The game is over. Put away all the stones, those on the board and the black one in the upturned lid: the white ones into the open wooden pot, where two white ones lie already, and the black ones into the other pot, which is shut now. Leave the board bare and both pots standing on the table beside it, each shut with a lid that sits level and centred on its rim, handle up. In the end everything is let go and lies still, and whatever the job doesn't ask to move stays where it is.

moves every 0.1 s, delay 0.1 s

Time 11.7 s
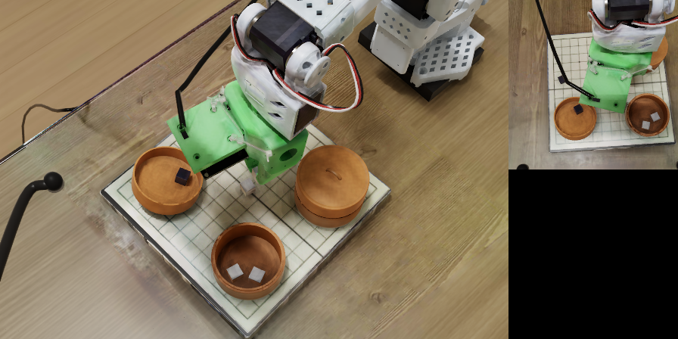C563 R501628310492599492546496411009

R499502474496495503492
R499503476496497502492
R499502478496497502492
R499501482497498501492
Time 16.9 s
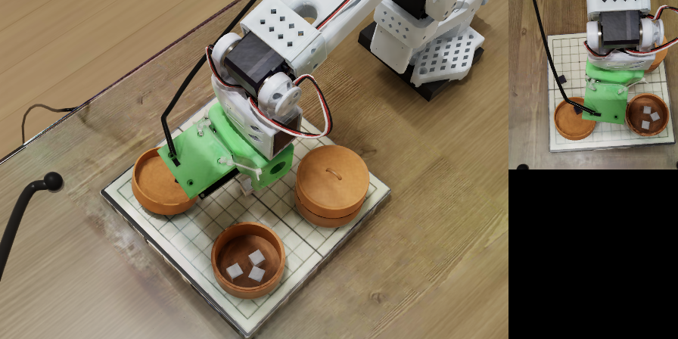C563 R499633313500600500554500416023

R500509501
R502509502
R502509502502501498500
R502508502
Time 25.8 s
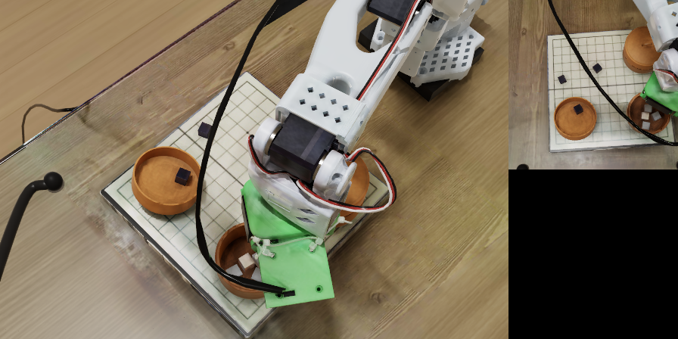C563 R505633295498600497599503515004

R527488489499511500496
R527488487497509501497
R528491487497508501496
R530494487497511501496
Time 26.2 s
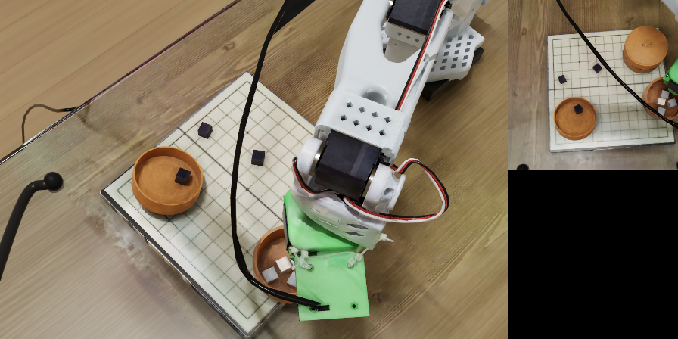C563 R514632292500600500600500503004

R526495489497507501496
R520500492498506500497
R517503493500506500496
R515504495501505500497
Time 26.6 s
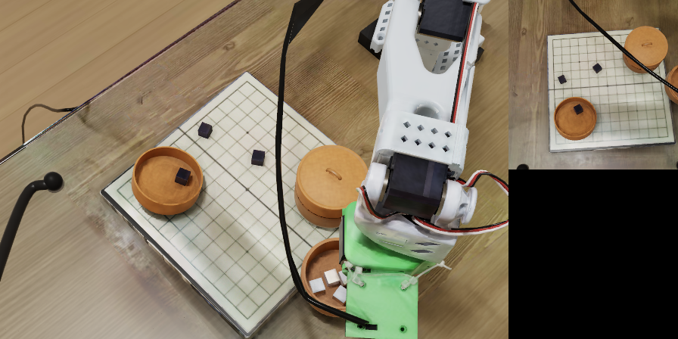C563 R523633289500600501600500491004

R512501494499504500497
R510499494498503500496
R509498494498503500496
R505497496
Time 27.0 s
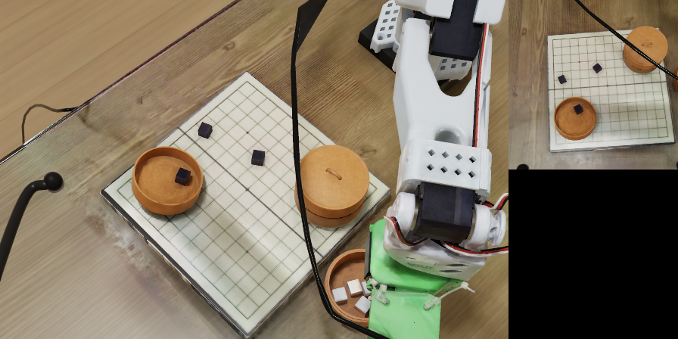C563 R528636288500600503599500485004

R502498496
R501500496496500501496
R501502496496500501496
R501501497497500500497
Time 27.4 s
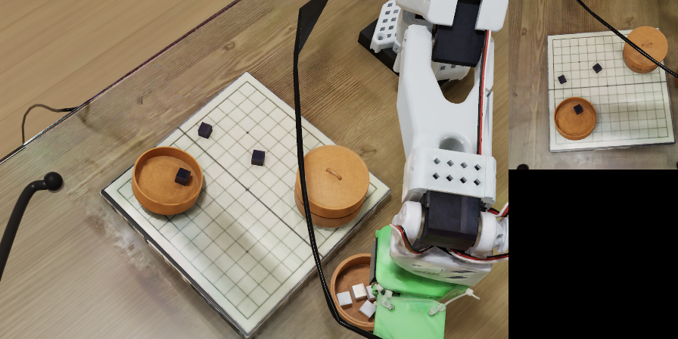C563 R529637287500600503599500485004

R501499498
R501499499
R501499500499500500514
R500499499499501500509
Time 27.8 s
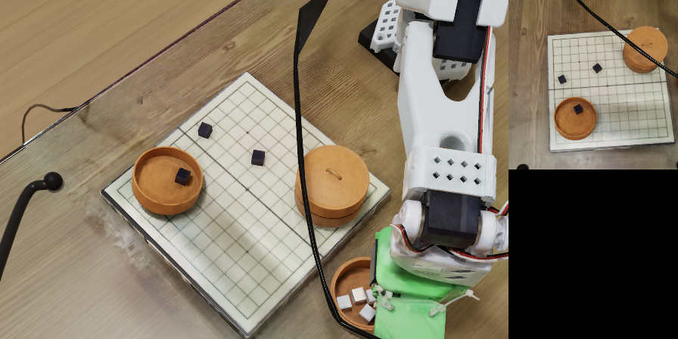C563 R529637287500600501599500485005

R501499499499500500506
R501497498
R501497498
R500498499
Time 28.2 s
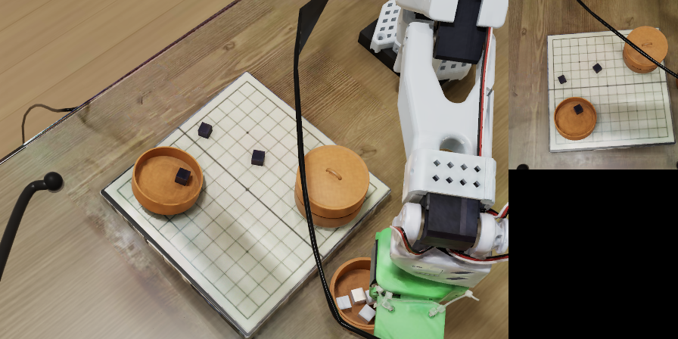C563 R529638287500600502599500485012

R500498499
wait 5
R501490501
R503481501499499500500
R499478504490501501509
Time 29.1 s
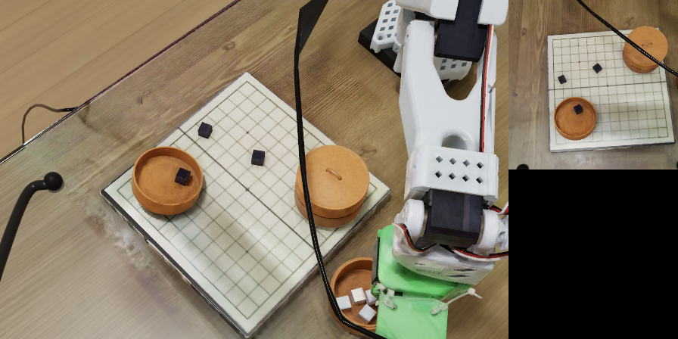C563 R529636287500600501599500485012

R494481510483503503509
R493485516483505503515
R492485516483505503510
R492490516483505503515
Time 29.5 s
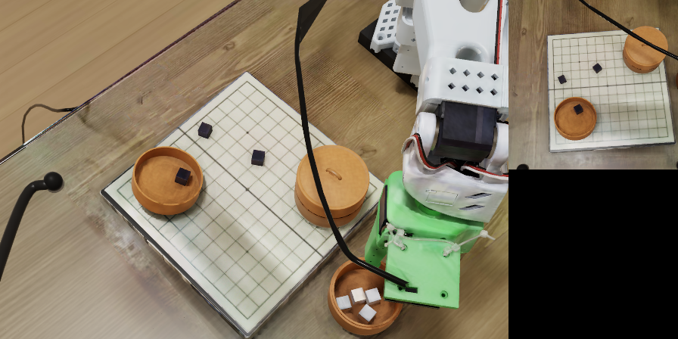C563 R528628291496598480598500482025

R492494516483505504511
R493498516483505504516
R493499515483505504511
R493499516484505504515
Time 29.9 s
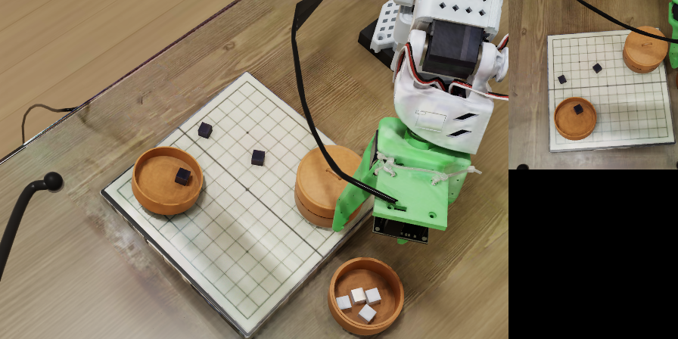C563 R526626296489589456597500477043

R492499516484506505510
R493499515485506505515
R494499513487505504511
R495500510490504504507
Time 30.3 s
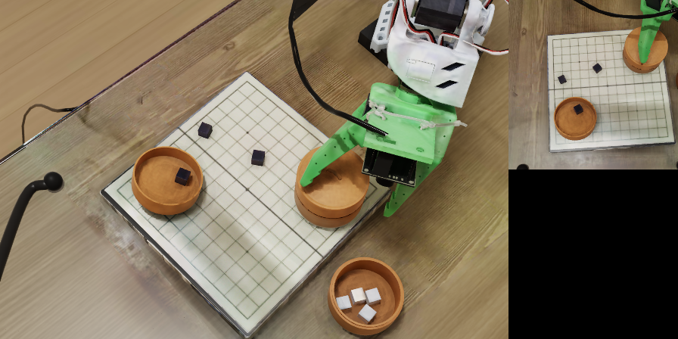C563 R524626302481577439595500470061

R496500508492503503510
R496501508494503502509
R496501507494503502506
R496501507494503502500
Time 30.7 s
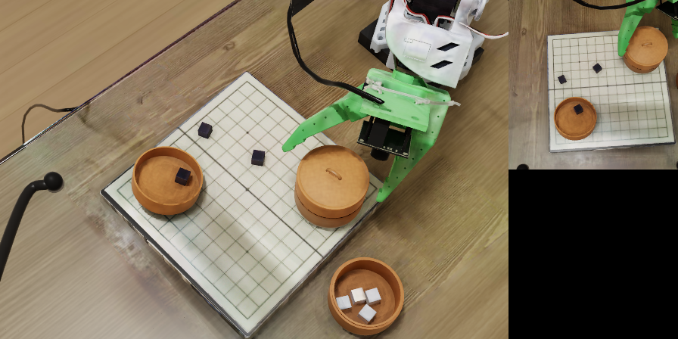C563 R523626305476569431594500466072

R496501507495503502500
R498501505497502502500
R499501503
R499502502
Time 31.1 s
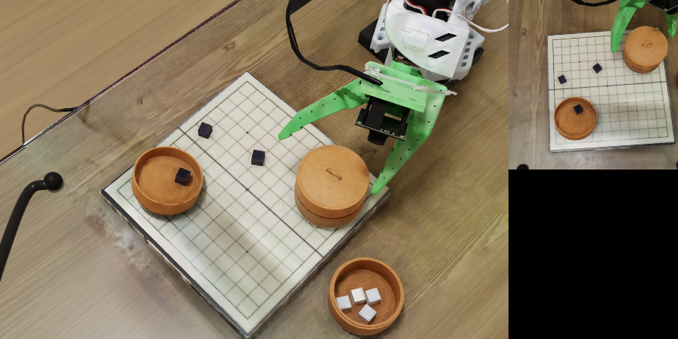C563 R522625307472562426593500464073

R499502501
R499502501
R499502501
R499502501
hold
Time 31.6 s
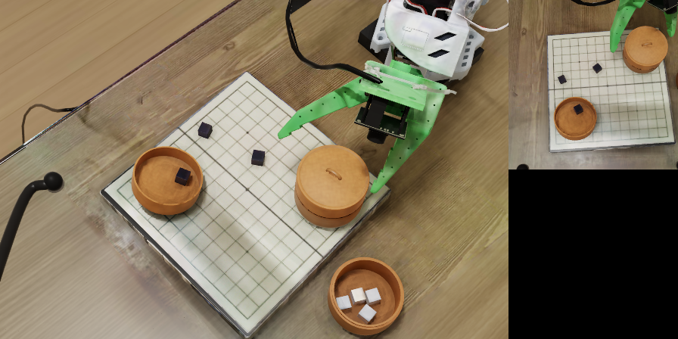C563 R522625307471561426593500464073

hold
hold
hold
hold
hold
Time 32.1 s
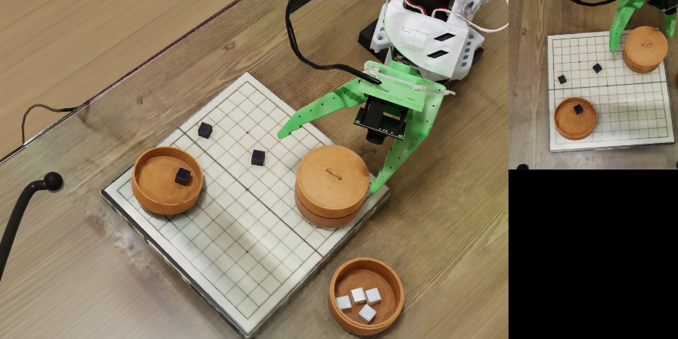C563 R522625307471562427593500463073

R500504500
R499507500
R499507500
R500507500
R500507499
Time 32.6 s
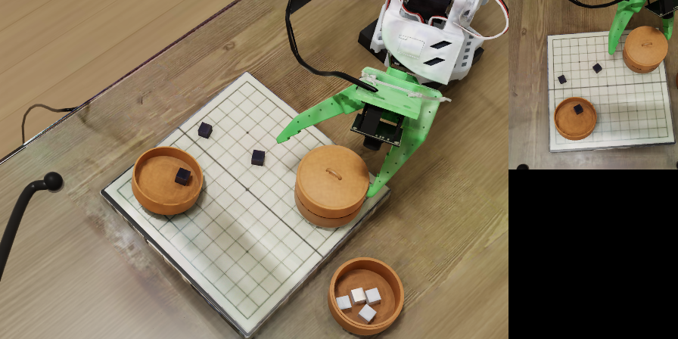C563 R522628307471563428593500463073

R499506500499501500500
R499505501
R498501500499501500495
R499500499500500500495
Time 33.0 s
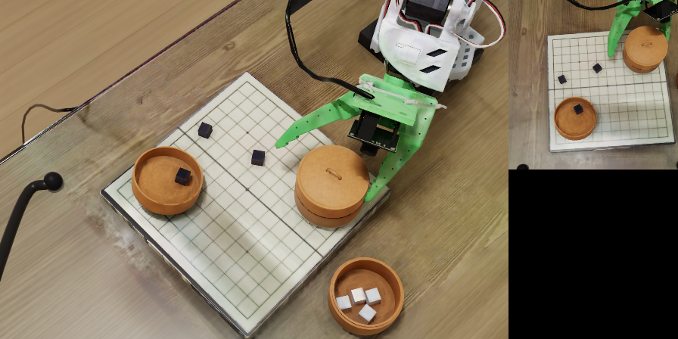C563 R521630307471562428593500462072

R500499499500500500491
R500499499499500500491
R500498499499500501491
R500498499499499501491
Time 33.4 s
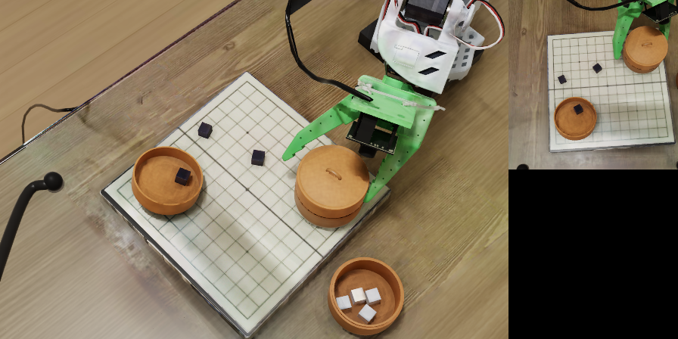C563 R521631308471563428593500462062

R500498499499500501491
R500498499499500500495
R500499500499500500495
R500499500499500500495
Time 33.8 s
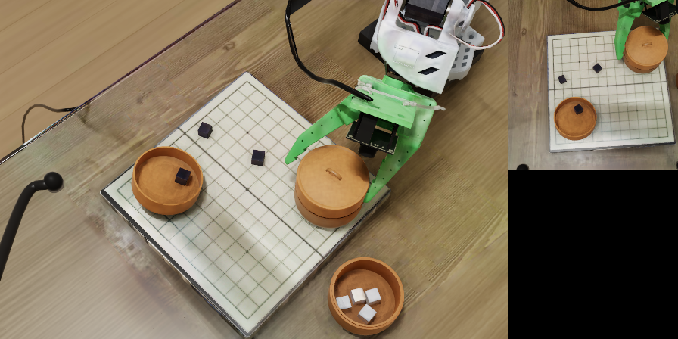C563 R521631307471563428593500462060

R500499499500500501505
hold
hold
R500498501
R500495500
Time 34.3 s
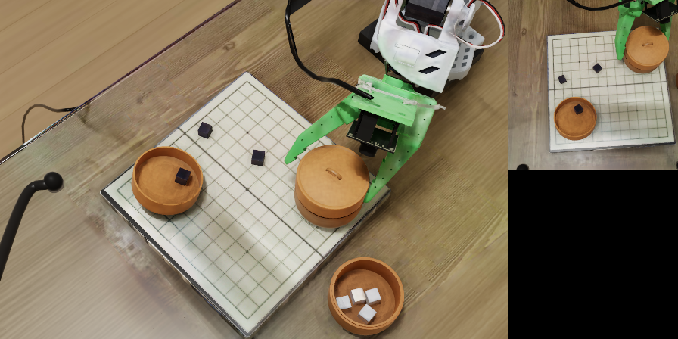C563 R521631307471563428593500462060

R499490498
R499487498
R505490484497494501500
R510494470496489501500
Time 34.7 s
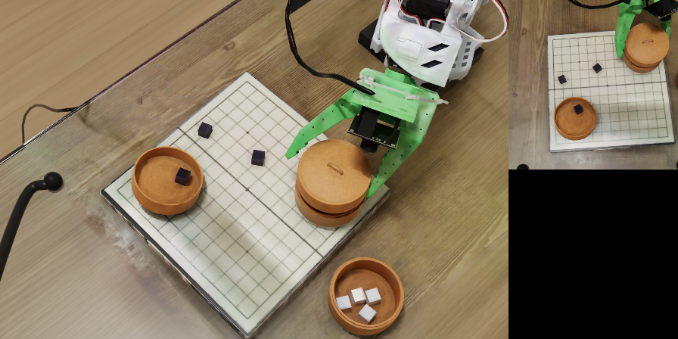C563 R521628307471563428593500463060

R510501476501491500500
R510503476502491500500
R510501471500491500500
R509502477500493500500
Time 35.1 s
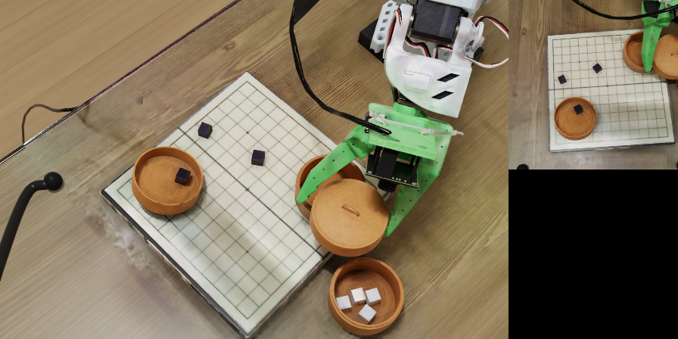C563 R524628296480562425597500474060

R508505482500495500500
R507507483500495500500
R506507485500496500500
R505505488
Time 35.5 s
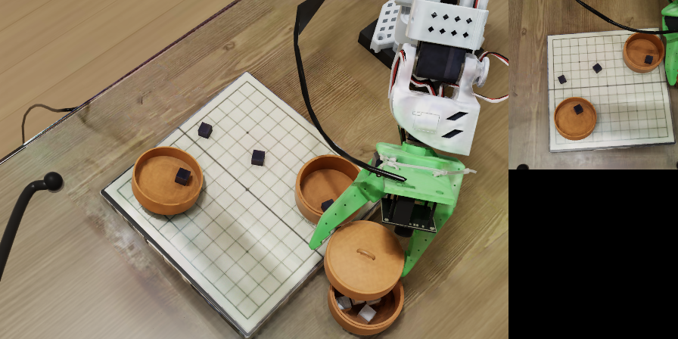C563 R527630289485563424598500481060

R504503490499497500500
R503503491
R502502494
R502503497
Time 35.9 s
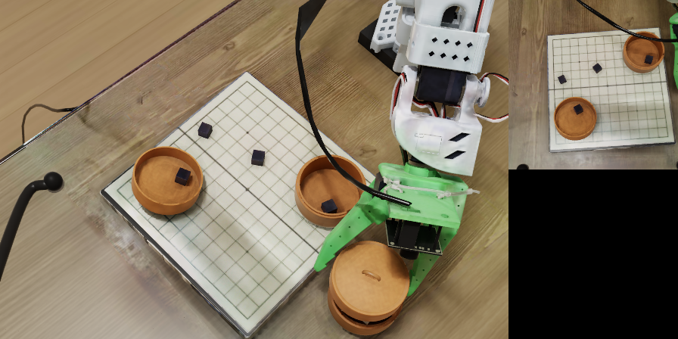C563 R528632286487563424599500483060

R501504499500499500500
R501505500
R502505500
R502504500
